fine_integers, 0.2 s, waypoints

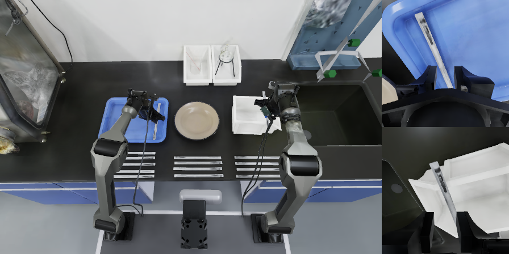R 438 -336 178, 26 -13 -96, 35 94 -3, 28. L 466 203 69, 16 -6 -99, 34 94 0, 27. Camera -82 -7 970, 49 2 -87, 1 -100 -1
43759,-33589,17763,5022,28076,-1189,2764,46648,20310,6883,5142,29309,-425,2679

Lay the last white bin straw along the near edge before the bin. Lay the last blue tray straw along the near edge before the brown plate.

45608,-33561,18680,3479,27761,-674,2848,47763,19630,8508,3633,29204,-205,2826
